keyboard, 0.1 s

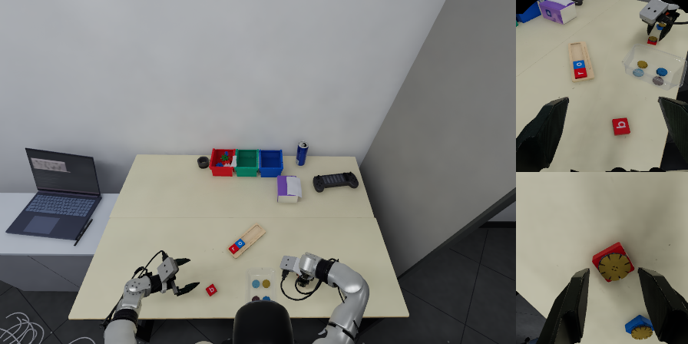R 168 999 334, 1 100 2, 38 -2 93, 44. L -219 865 312, 79 42 45, 51 -2 -86, 83. Camera 1029, 0 76 65, 100 0 0

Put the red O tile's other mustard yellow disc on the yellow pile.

-
